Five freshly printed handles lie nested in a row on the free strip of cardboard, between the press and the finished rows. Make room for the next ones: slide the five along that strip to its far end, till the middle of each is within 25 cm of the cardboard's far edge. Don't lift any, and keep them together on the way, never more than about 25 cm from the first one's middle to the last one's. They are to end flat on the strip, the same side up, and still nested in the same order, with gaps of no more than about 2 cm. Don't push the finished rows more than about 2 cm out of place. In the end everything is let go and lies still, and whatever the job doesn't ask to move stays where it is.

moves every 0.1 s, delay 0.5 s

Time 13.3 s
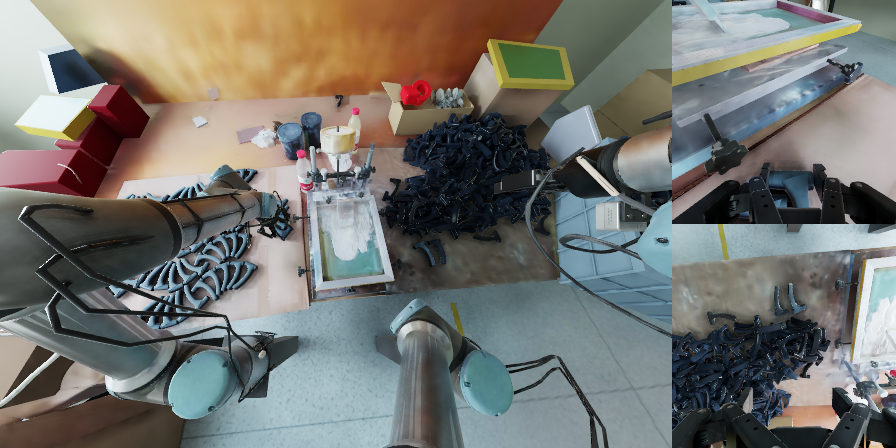C562 R599587317499589545400500499087 L454682332558573464448499415051

L495500521
L495500521
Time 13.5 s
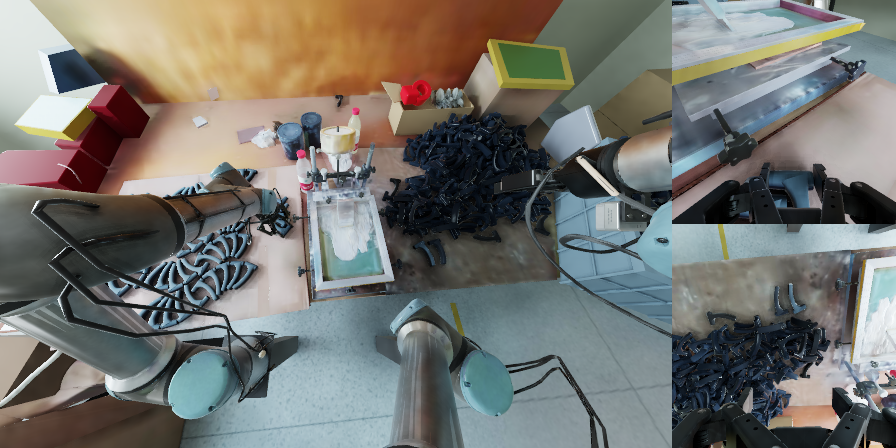C562 R599587317499589545400500499087 L453682335558573464448499415051

L494500522
L494500524
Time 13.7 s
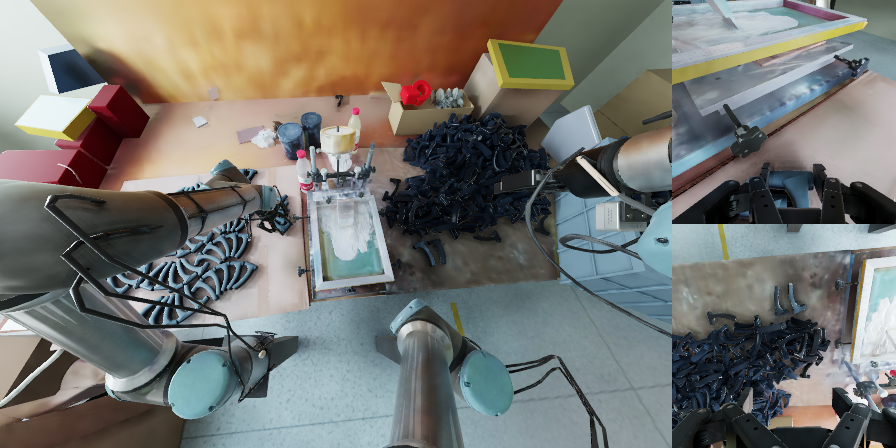C562 R599587317499589545400500499087 L453682337558573464448499415051

L494500525
L494500525
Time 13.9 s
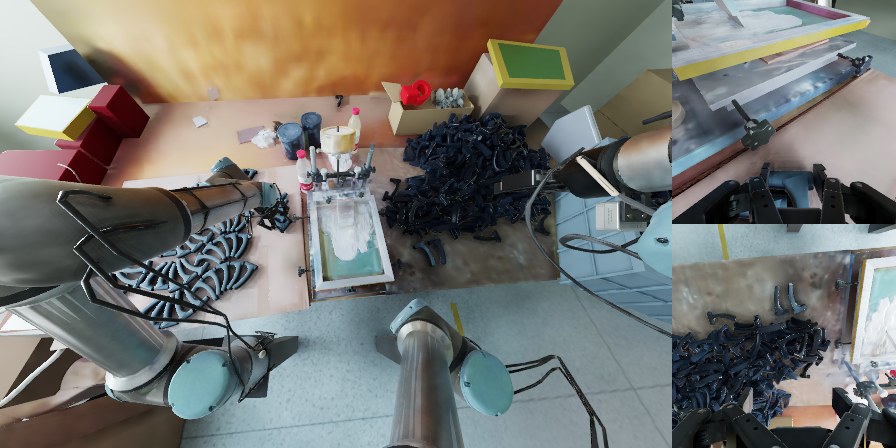C562 R599587317499589545400500499087 L452682340558573464448499415051

L494501525
L494501525
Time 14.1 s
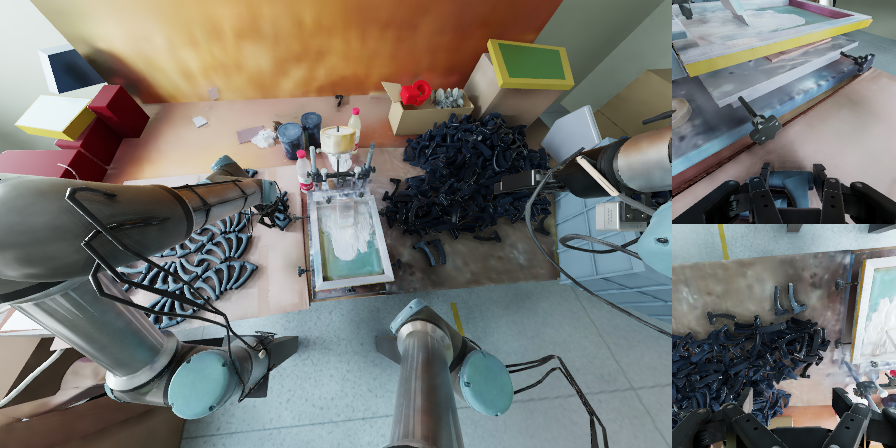C562 R599587317499589545400500499087 L452682342558573464448499415051

L495501520
L495500520
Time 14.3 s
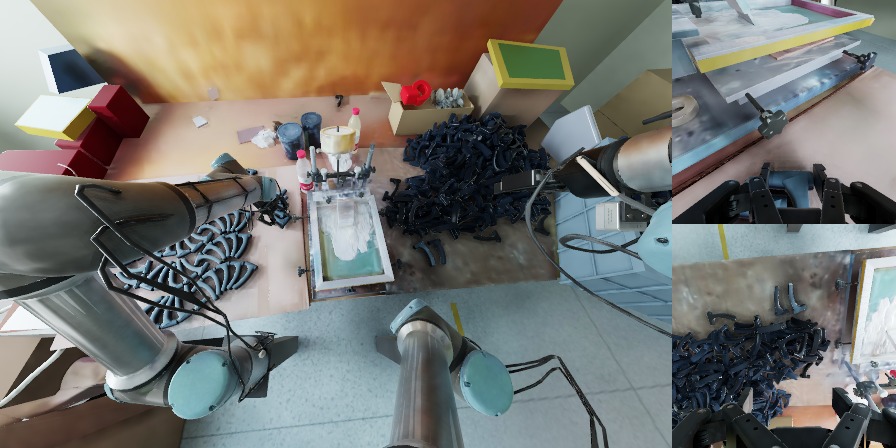C562 R599587317499589545400500499087 L451682345558573464448499415051

L495500518
L495500518
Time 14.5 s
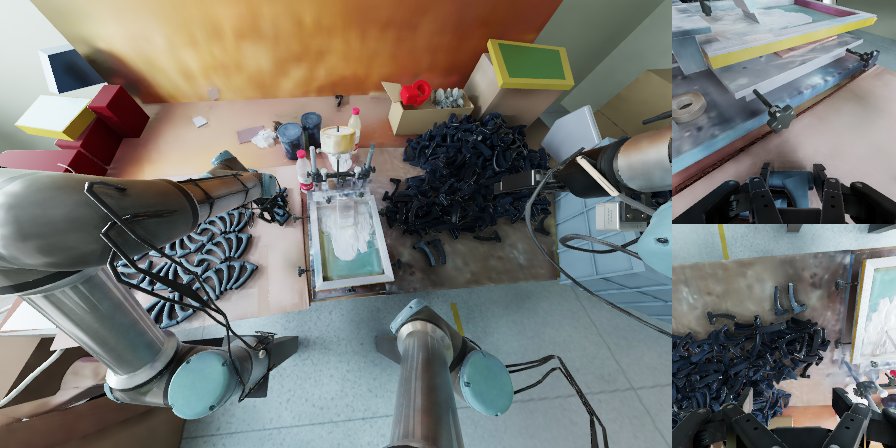C562 R599587317499589545400500499087 L451682348558573464448499415051

L495500517500501500490
L496501517
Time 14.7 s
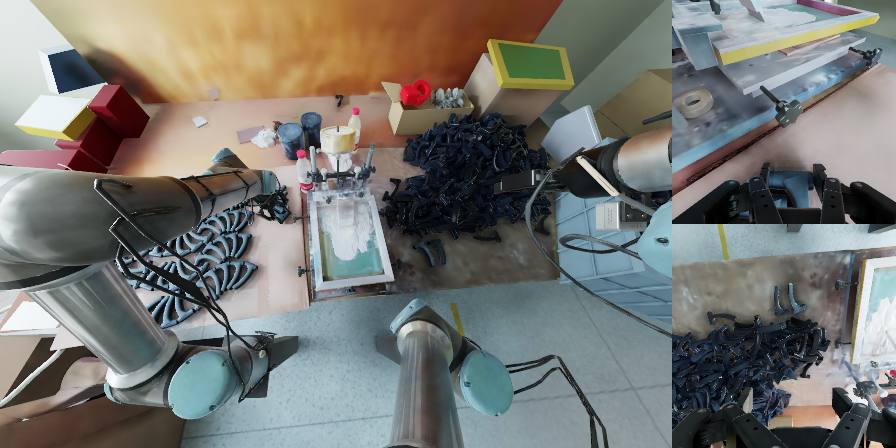C562 R599587317499589545400500499087 L450682351558573464448499415051

L496501515
L496501514
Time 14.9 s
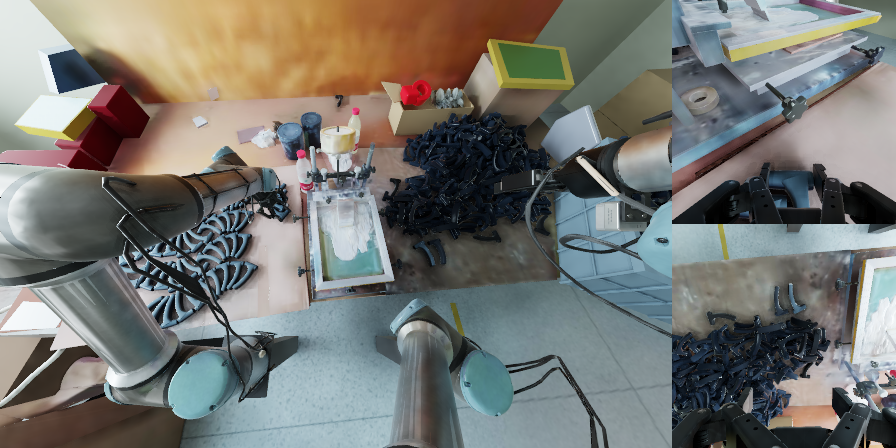C562 R599587317499589545400500499087 L450682353558573464448499415051

L496501513
L497500512
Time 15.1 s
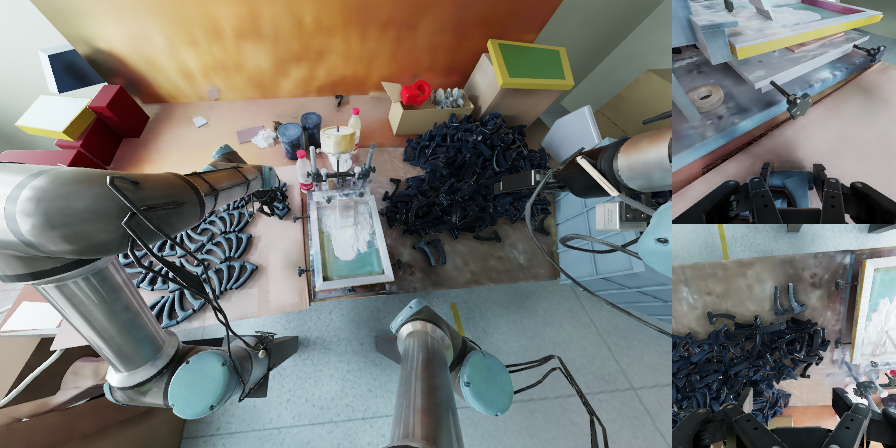C562 R599587317499589545400500499087 L449682355558573464448499415051

L497500511
L497500510
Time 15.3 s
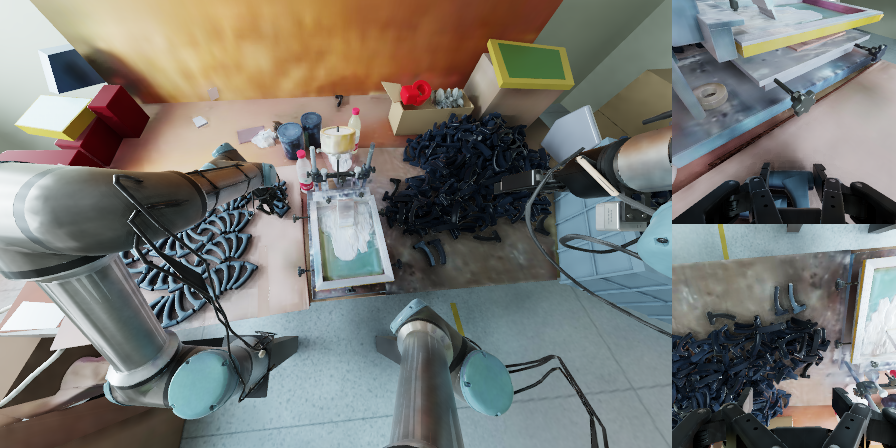C562 R599587317499589545400500499087 L449682357558573464448499415051

L498500509
L498501508
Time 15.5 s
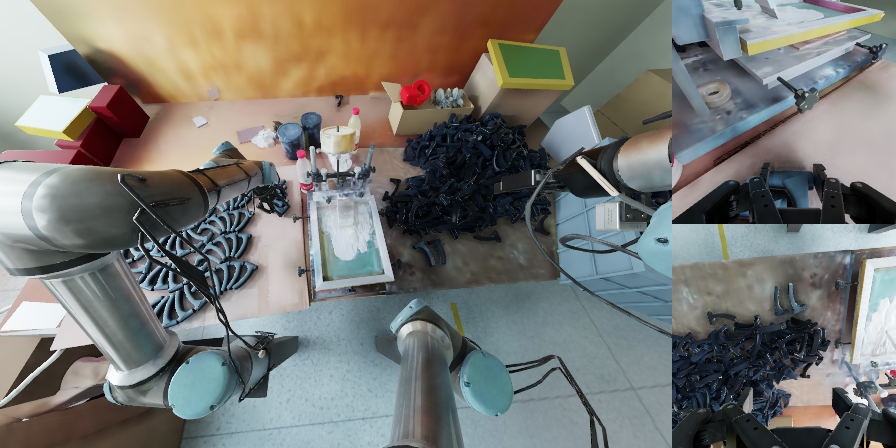C562 R599587317499589545400500499087 L448682358558573464447499415051

L498501507
L498501506
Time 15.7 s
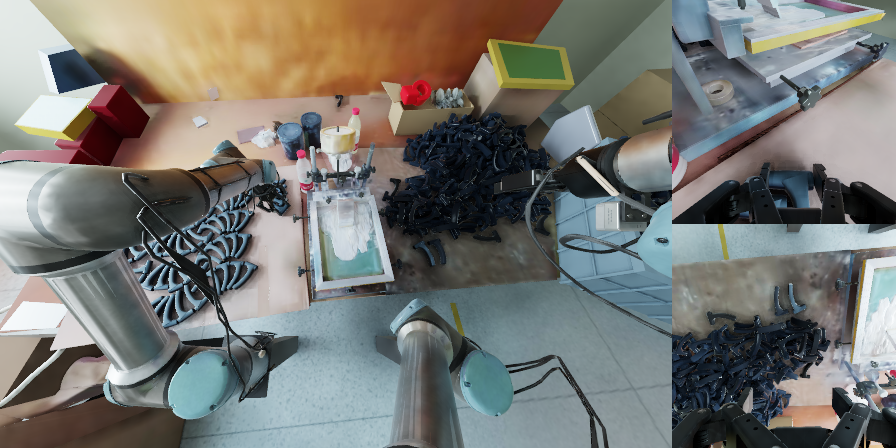C562 R599587317499589545400500499087 L448682360558573463447499415051

L498501506
L498500506
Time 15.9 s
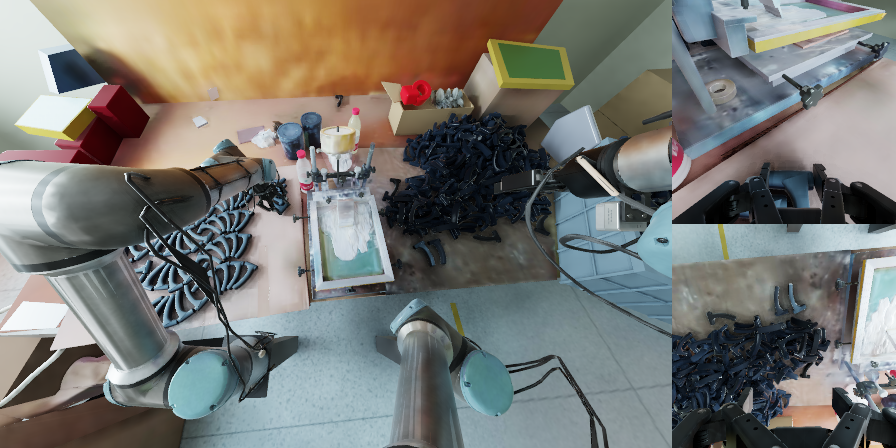C562 R599587317499589545400500499087 L448682361558573463447499415051

L498500505
L498500505
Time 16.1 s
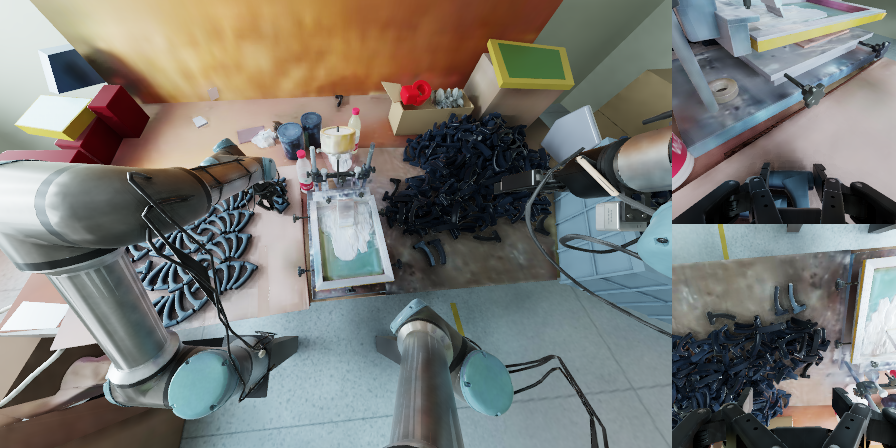C562 R599587317499589545400500499087 L448682362558573463447499415051

L498501505
L498501505
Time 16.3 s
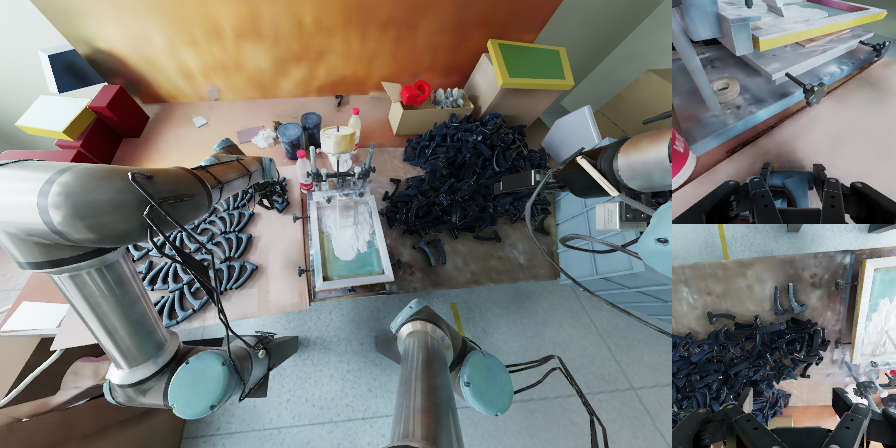C562 R599587317499589545400500499087 L447682362558573463447499415051

L498501505
L498501505
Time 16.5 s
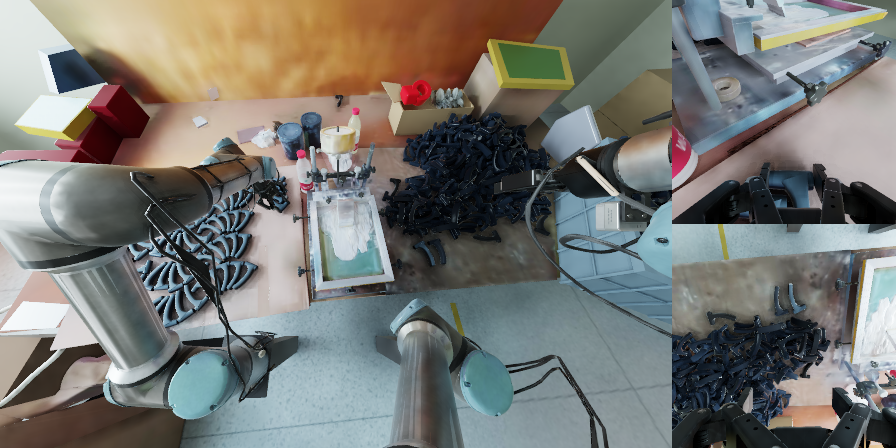C562 R599587317499589545400500499087 L447682363558573463447499415051

L498500505
L499500505
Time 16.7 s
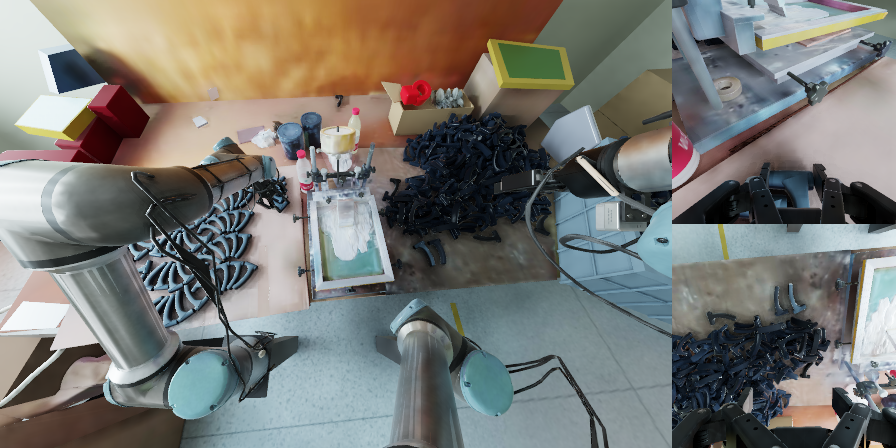C562 R599587317499589545400500499087 L447682363558573463447499415051

L499500504
L499501504
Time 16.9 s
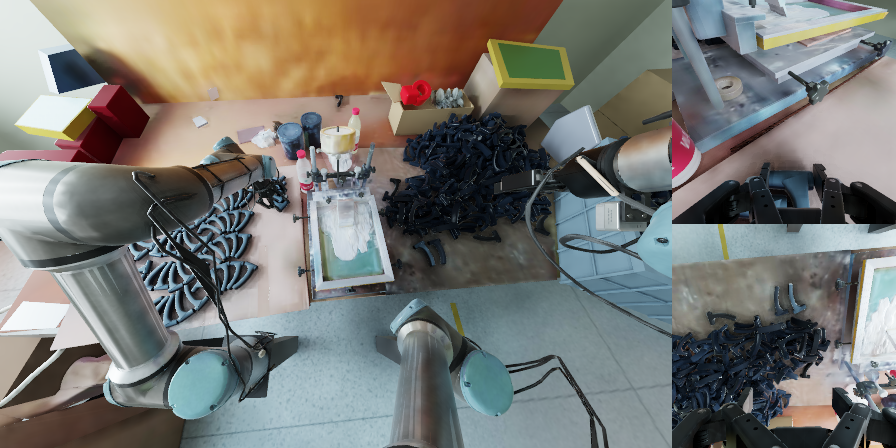C562 R599587317499589545400500499087 L447682364558573463447499415051

L499501503
L499501502
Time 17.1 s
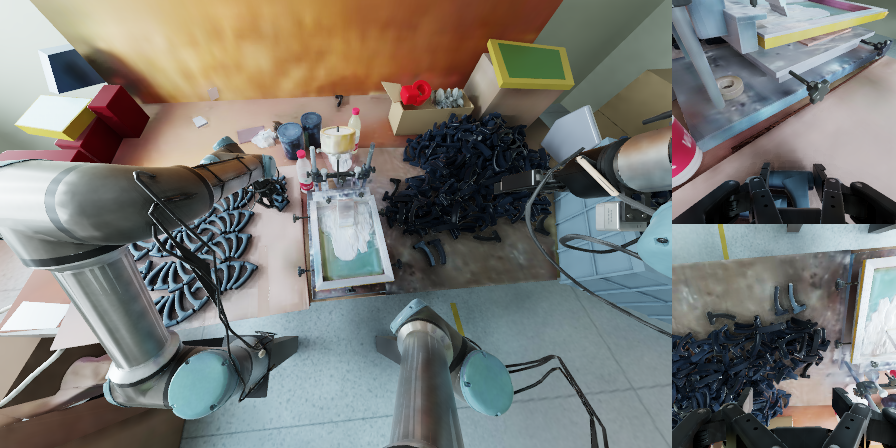C562 R599587317499589545400500499087 L447682364558573463447499415051

hold
hold
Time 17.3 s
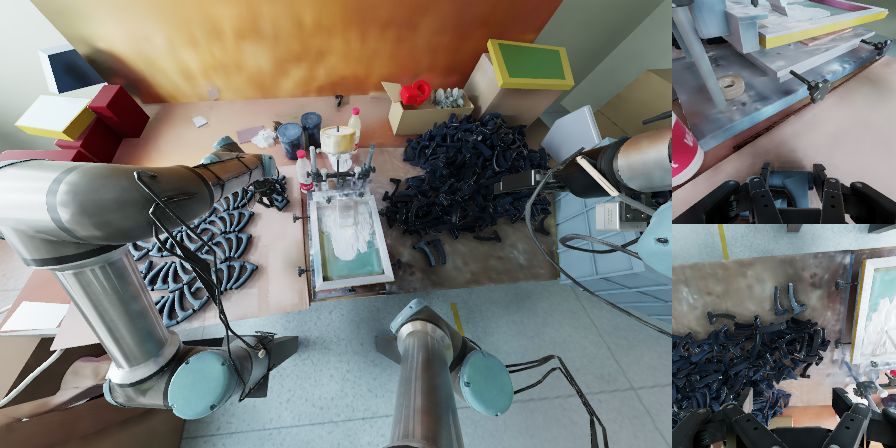C562 R599587317499589545400500499087 L447682365558573463447499415051

hold
L499500501500500500517
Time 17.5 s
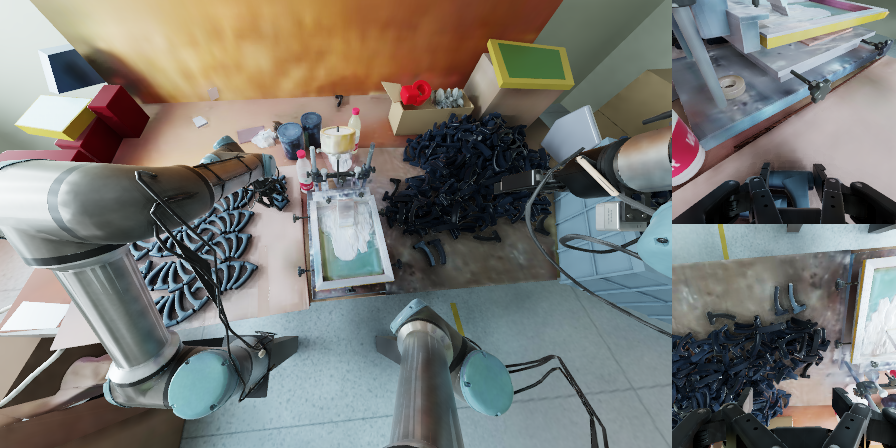C562 R599587317499589545400500499087 L447682365558573463447499415051

L500500500500500500517
L500500500500500500517
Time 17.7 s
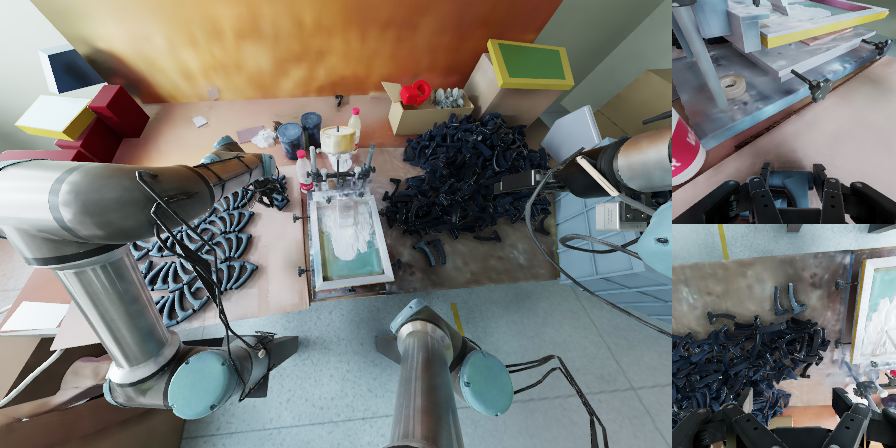C562 R599587317499589545400500499087 L447682365558573463447499415051

L500500500500500500517
L500500500500500500507
hold
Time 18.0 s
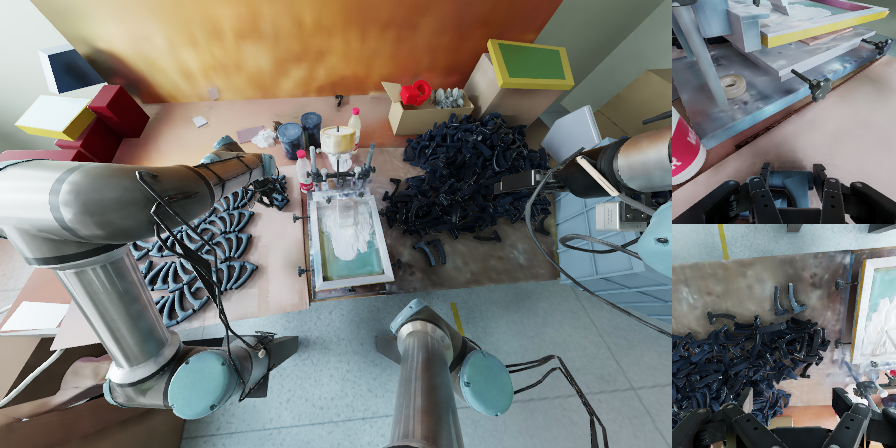C562 R599587317499589545400500499087 L447682365558573464447499415051

hold
hold
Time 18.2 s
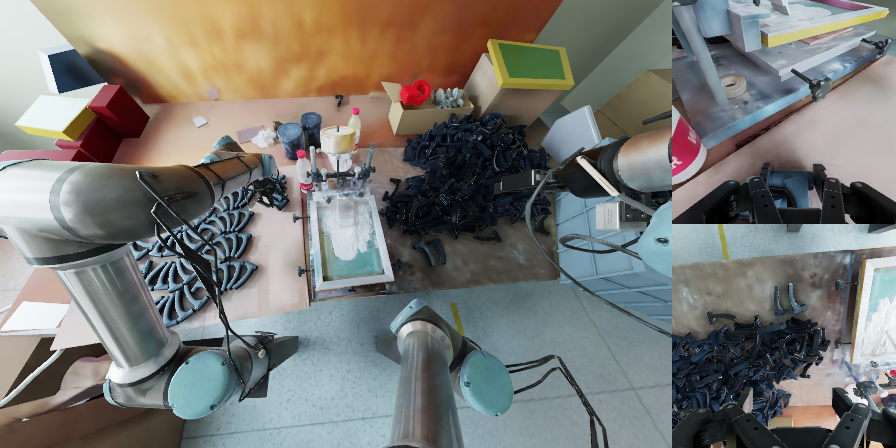C562 R599587317499589545400500499087 L447682365558573464447499415061

hold
hold
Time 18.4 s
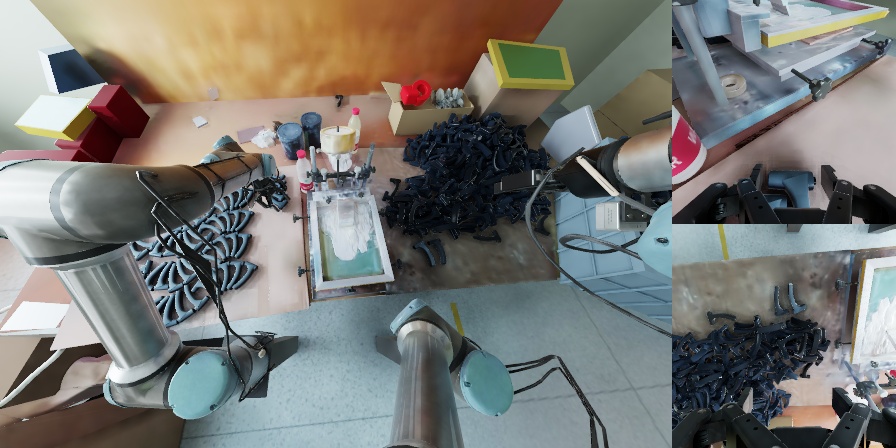C562 R599587317499589545400500499087 L447682365558573464447499415067

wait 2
L497487501
L495475503
L489453502
L484433501
L476421493
L470414487
L475432487
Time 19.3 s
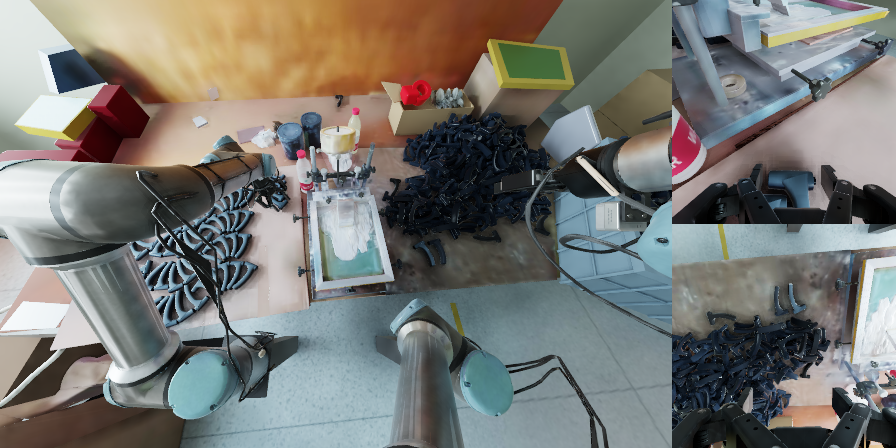C562 R599587317499589545400500499087 L446682365558573463447499415067

L471433480
L468434475
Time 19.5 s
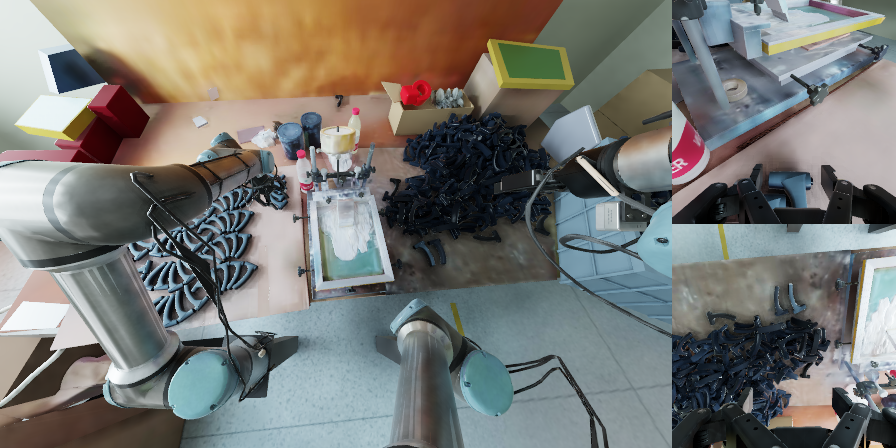C562 R599587317499589545400500499087 L445676366558573463447499415067

L474448479
L481462484
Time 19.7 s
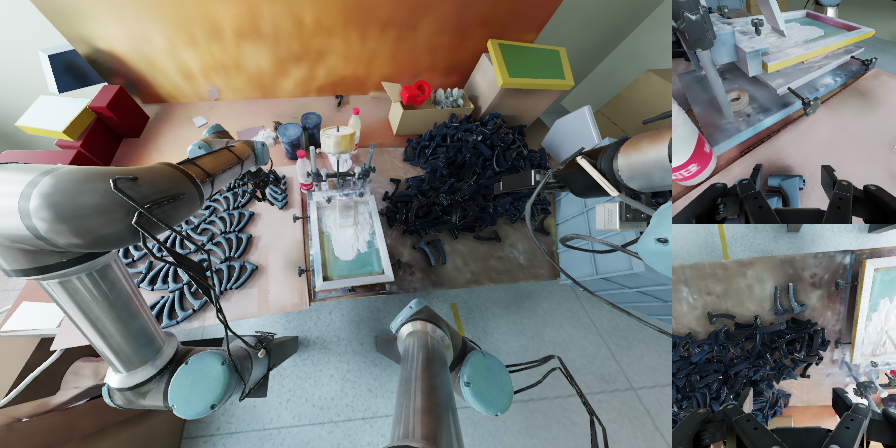C562 R599587317499589545400500499087 L442666365558573463447499415067

L488477490
L494488495
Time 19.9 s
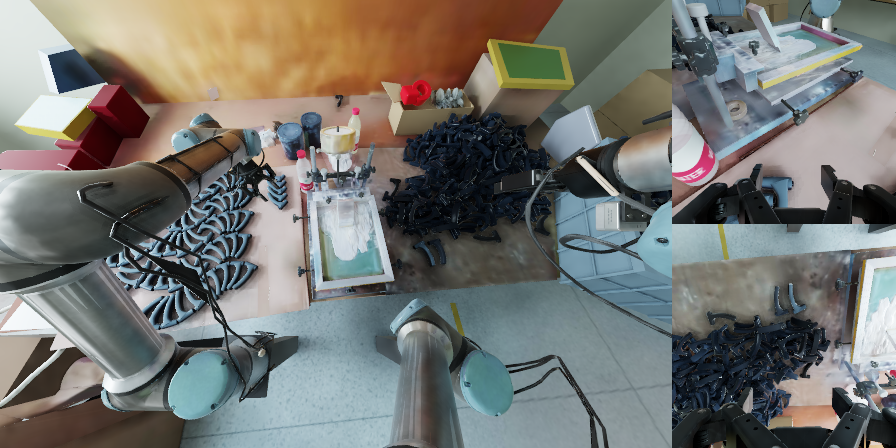C562 R599587317499589545400500499087 L439660364558573463447499415067

L497493497
L499496499
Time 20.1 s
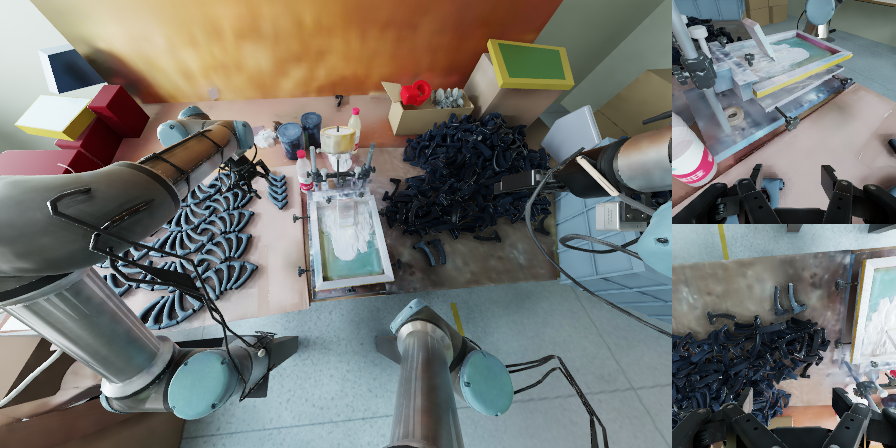C562 R599587317499589545400500499087 L435651361558573463447499415067

hold
hold
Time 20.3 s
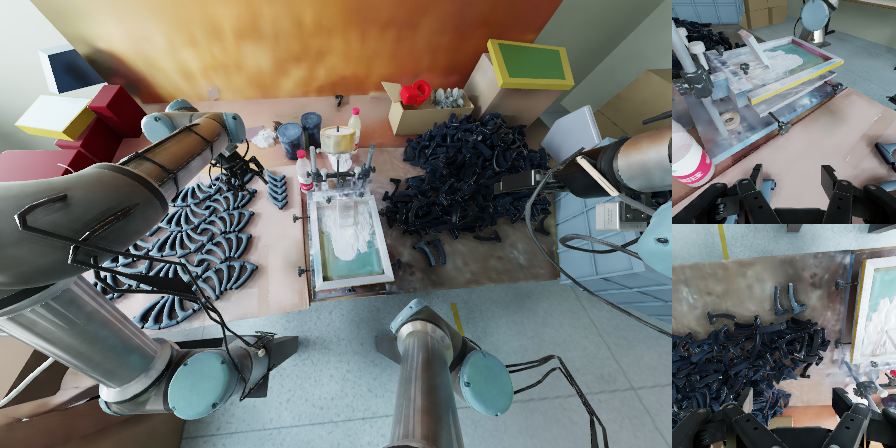C562 R599587317499589545400500499087 L433647359558573463447499415067

L501501501
L501502501
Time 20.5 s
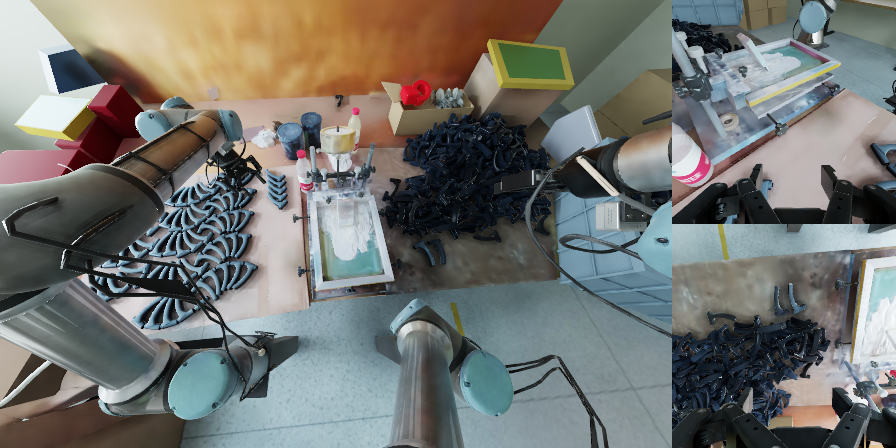C562 R599587317499589545400500499087 L432646358558573463447499415067

L501502501
L501502501
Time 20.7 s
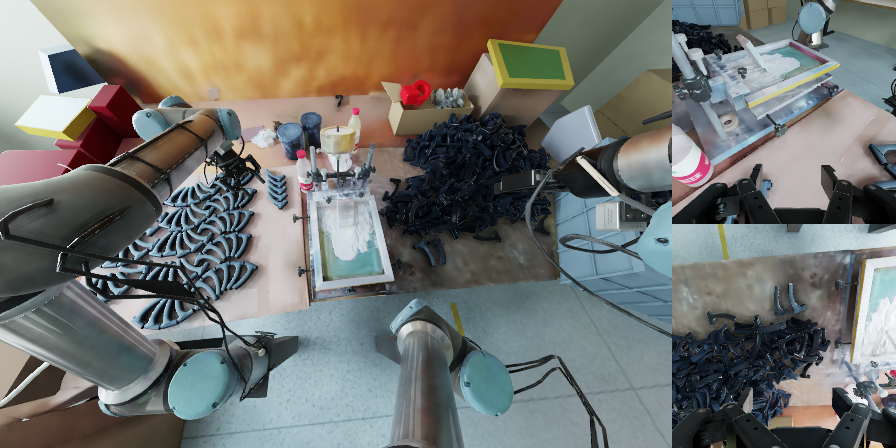C562 R599587317499589545400500499087 L432645358558573463447499415067

L501502500
hold
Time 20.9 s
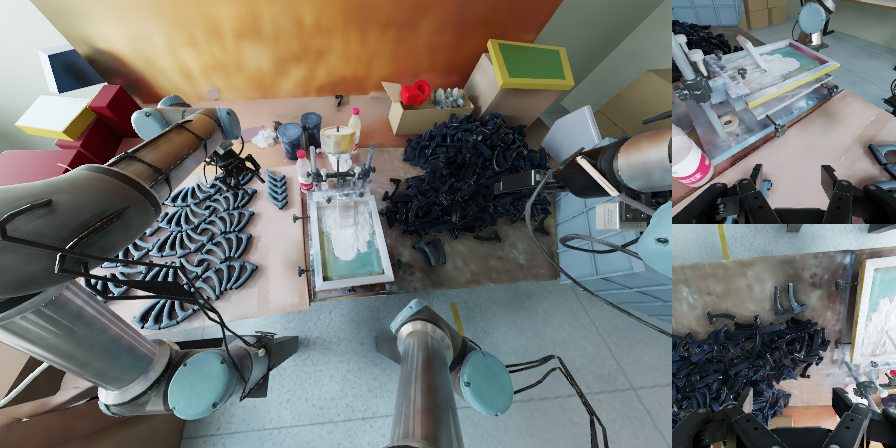C562 R599587317499589545400500499087 L432644358558573464447500415067

hold
hold
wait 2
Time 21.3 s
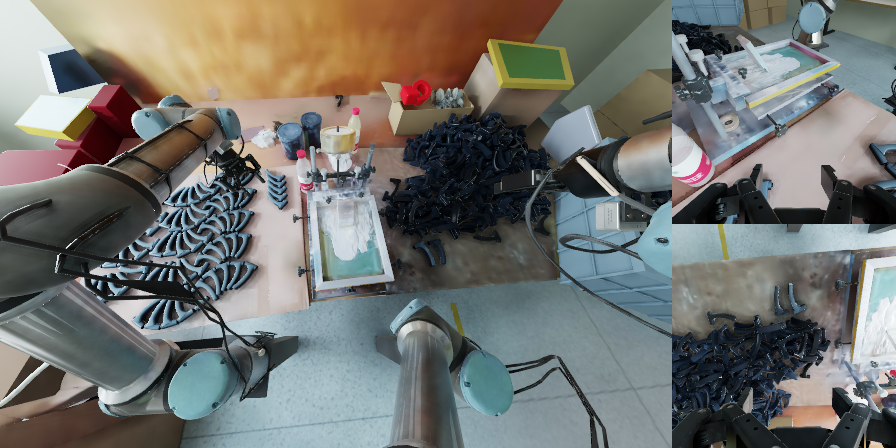C562 R599587317499589545400500499087 L432645358558573464447500415067

hold
hold
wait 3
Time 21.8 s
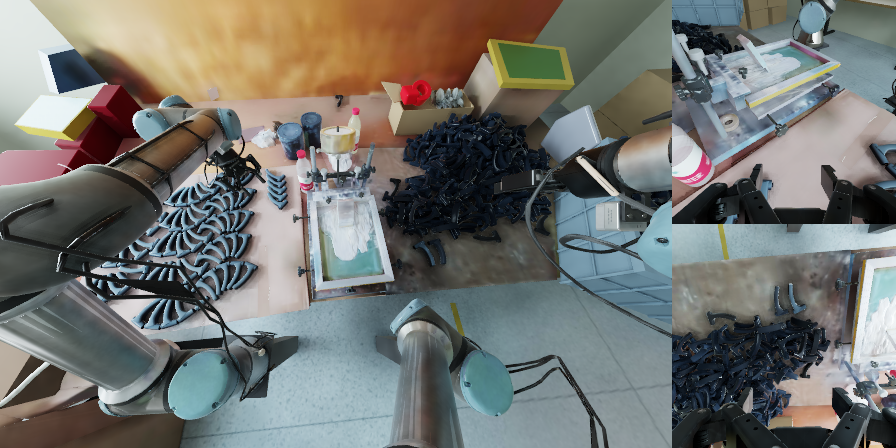C562 R599587317499589545400500499087 L432645358558573464447499415067

hold
hold
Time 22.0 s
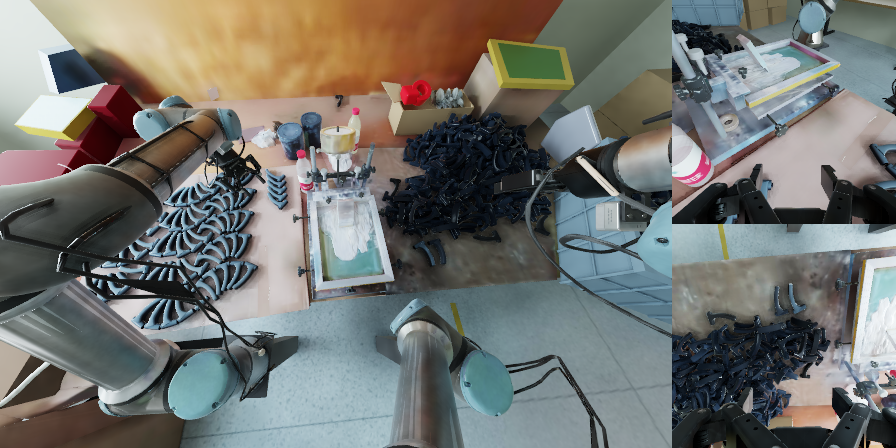C562 R599587317499589545400500499087 L432645358558573464447499415067

hold
hold
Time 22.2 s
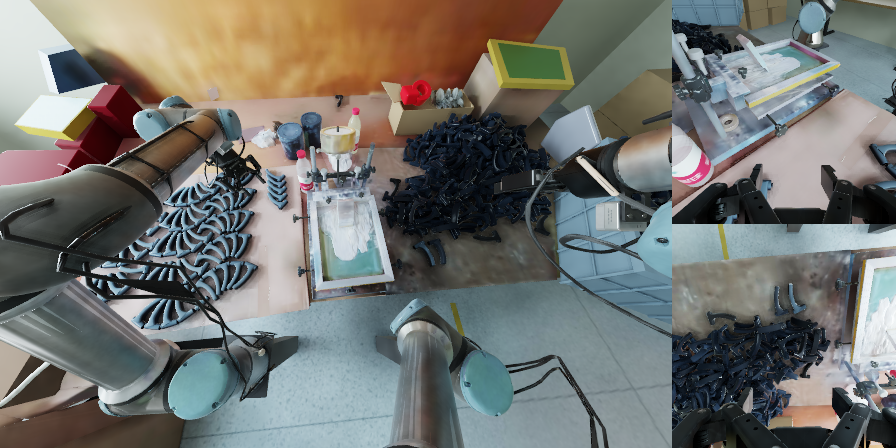C562 R599587317499589545400500499087 L432645358558573464447499415067

hold
hold
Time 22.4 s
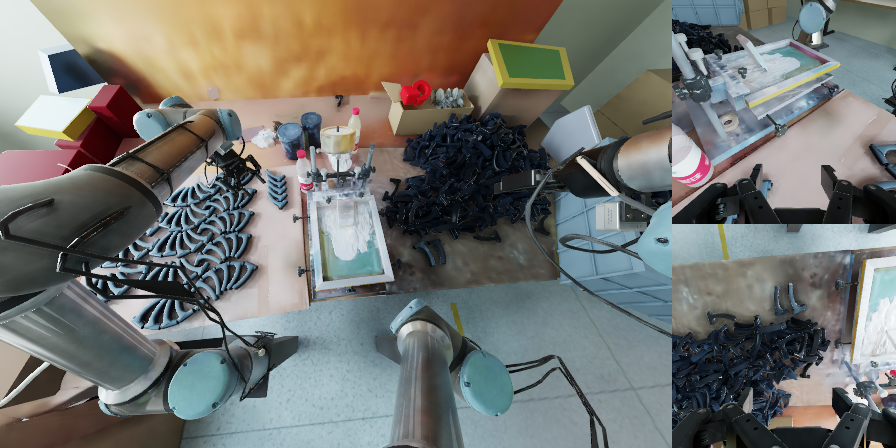C562 R599587317499589545400500499087 L432645358558573463447499415067

hold
hold
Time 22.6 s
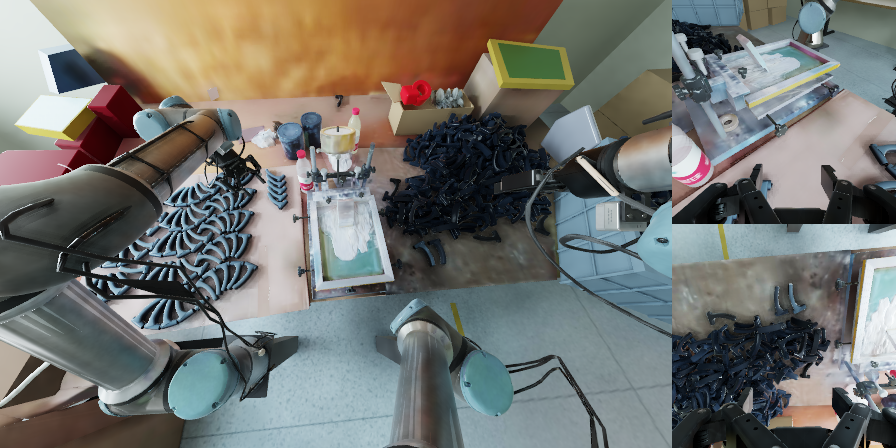C562 R599587317499589545400500499087 L432645358558573463447499415067

hold
hold
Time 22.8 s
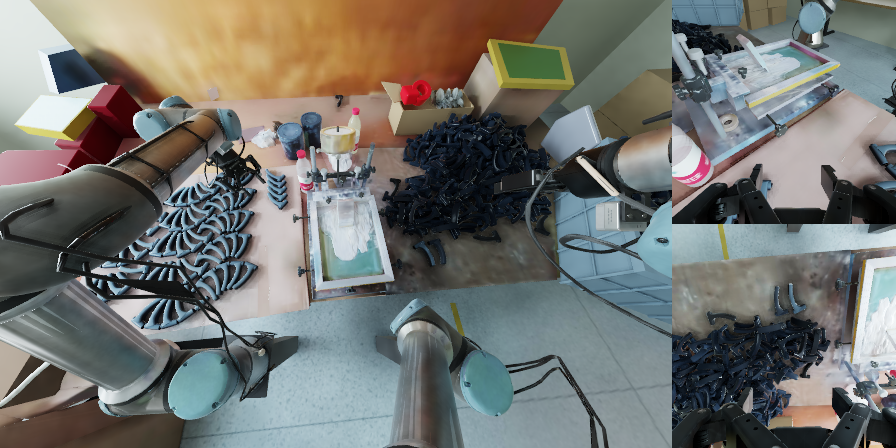C562 R599587317499589545400500499087 L432645358558573463447499415067

done
